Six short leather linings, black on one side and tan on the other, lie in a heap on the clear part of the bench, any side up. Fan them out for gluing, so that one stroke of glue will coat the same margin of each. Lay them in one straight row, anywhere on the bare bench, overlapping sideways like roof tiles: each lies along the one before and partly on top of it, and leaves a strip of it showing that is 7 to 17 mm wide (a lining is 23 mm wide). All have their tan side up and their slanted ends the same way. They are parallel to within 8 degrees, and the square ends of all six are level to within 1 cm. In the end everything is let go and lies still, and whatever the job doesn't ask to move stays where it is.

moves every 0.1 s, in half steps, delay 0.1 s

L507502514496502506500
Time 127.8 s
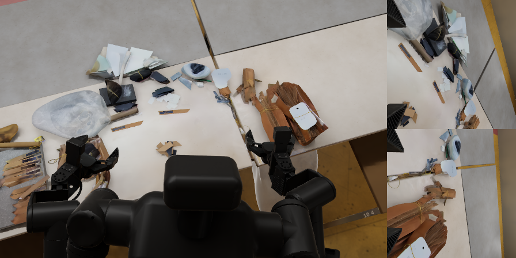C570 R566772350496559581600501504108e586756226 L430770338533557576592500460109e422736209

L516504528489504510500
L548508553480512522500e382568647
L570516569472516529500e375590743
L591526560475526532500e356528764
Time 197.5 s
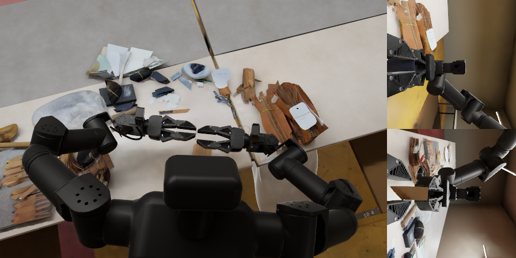C570 R506783346401501510511502599033e607745274 L506776347599500489489498401021e398726314

R492498501501500502481
R496498499501500502481
R498500501500500500485
R500500500498500501493
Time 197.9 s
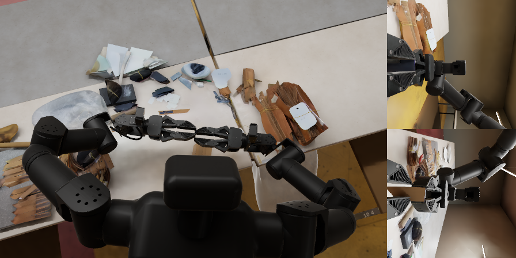C570 R505783347401500510510502599021e606745275 L506776347599500489489498401021e398726314

R500500500498500501493
R500500500500500500493
L500500500500500500514
L500500500500500500513
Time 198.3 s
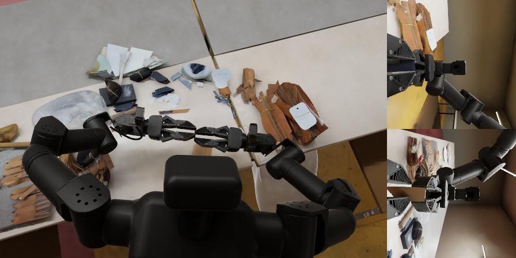C570 R504783347401500510510502599021e606745275 L506776347599500489489498401022e398726314

R502500499 L488500502500500500511
R504500499 L477500502
R512504498506500494490 L464502506
R520506497512500485490 L460502507
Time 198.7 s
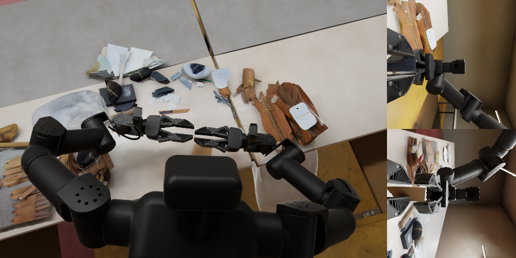C570 R505783346401501510510501599021e607745275 L503776347599499488488498401033e397725313

R529512498529496467490 L432502511
R534518499544492451490 L407502513
R536520500551486444490 L391506517
R531524498550482442490 L391504515
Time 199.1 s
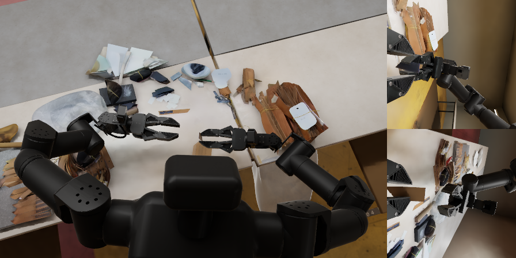C570 R510788345404526509503476597021e613738275 L489776348599499488488498401033e393724309

R527526499550476442490 L393504514
R525526498547470441490 L395504515
R521528499542464443490 L422504512
R518528498540460444490 L448504508
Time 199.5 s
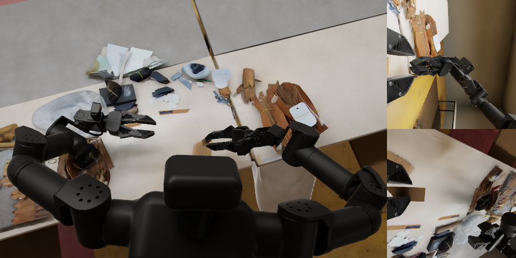C570 R516796344421561508469451582021e619729278 L469776350599499488488498401033e389723305

R515532499536456445490 L476502504
R509530497530452445490 L489502504
R509532501525448445490
R505532502521446446490e452516563
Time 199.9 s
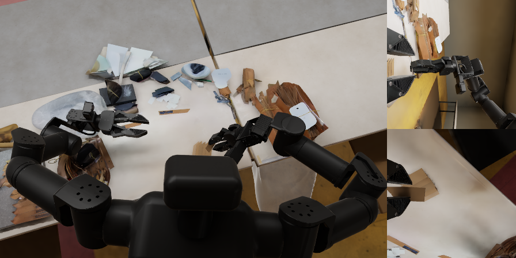C570 R521804343451587504427457553021e615728286 L464776351599499489489498401033e388723304

R503534503516446450490e440516570
R503534501511446452490
R501528504505460465490
R498520505501476478490
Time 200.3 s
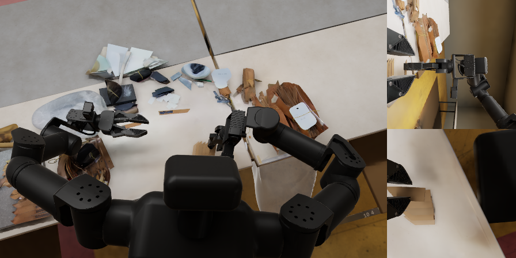C570 R523812343484599501403484517021e605730298 L464776351599499489489498401033e388723304

R503512503501490489490
R501504502
hold
hold
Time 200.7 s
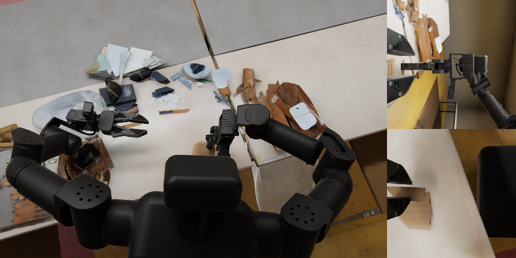C570 R523814343490600500401490510021e601730303 L464776351599499489489498401033e388723304

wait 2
R500512500
R502524499
R499530496
R501528496
R499520496
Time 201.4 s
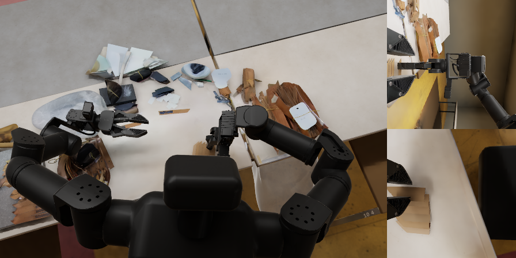C570 R523818344491600501401491510021e600731303 L464776351599500489489498401033e388723304

R499514498
R497508499
R499504498
hold
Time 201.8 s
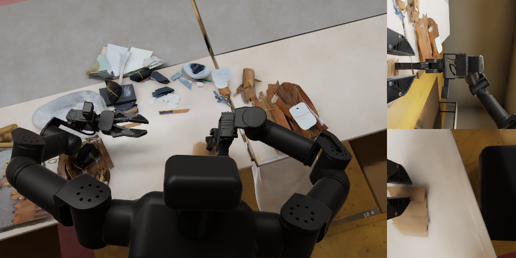C570 R523820344491600500401491510021e599732303 L464776351599500489489498401033e388723304

hold
R499500498500500500514
R499500498500500500508
R499492498500500500506
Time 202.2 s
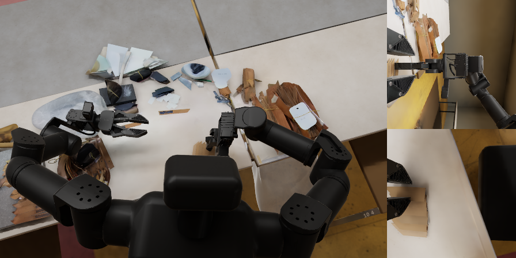C570 R523820344491600500401491510025e599732302 L464776351599500489489498401033e388723304

R499484498
R501470502
R502460506
R508434516
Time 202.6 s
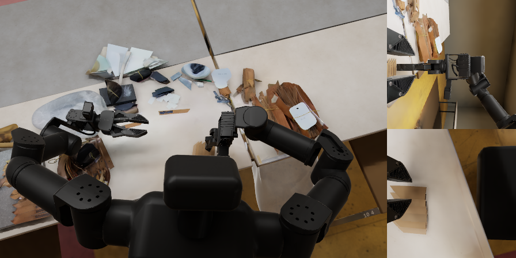C570 R523817343491600500401491509029e600731303 L464776351599500489489498401033e388723304

R515414524
R516426533
R515450531
R510478516
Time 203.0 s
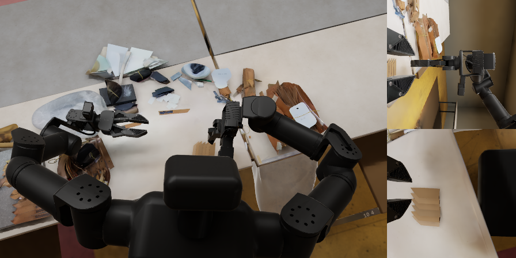C570 R525803346490600500401491509029e602726304 L464776351599500489489498401033e388723304

R508490510
R503498503
R503498503
hold
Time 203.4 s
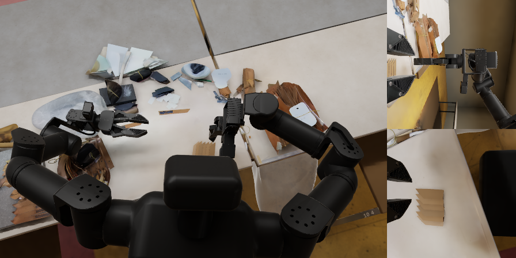C570 R526802348491600500401491509029e603725305 L464776351599500489489498401033e388723304

hold
hold
hold
hold
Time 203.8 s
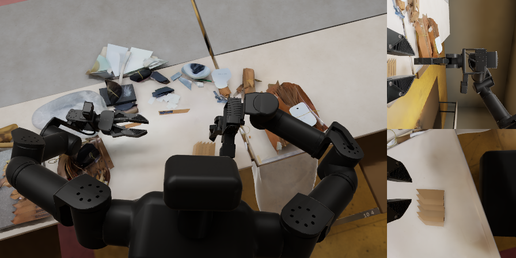C570 R526801348491600500401491509029e603725305 L464776351599500489489498401033e388723304

hold
hold
hold
hold
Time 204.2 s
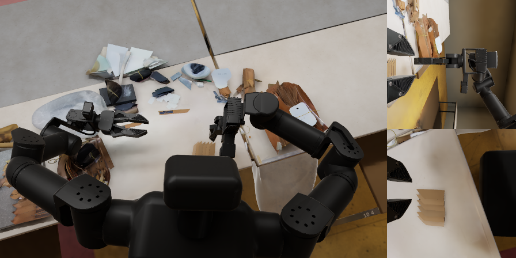C570 R526801348491600500401491509029e603725305 L464776351599500489489498401033e388723304

hold
hold
hold
hold
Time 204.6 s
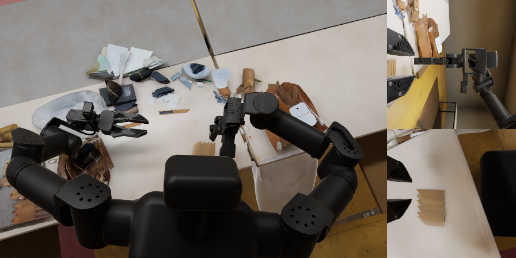C570 R526801348491600500401491509029e603725305 L464776351599500489489498401033e388723304

done
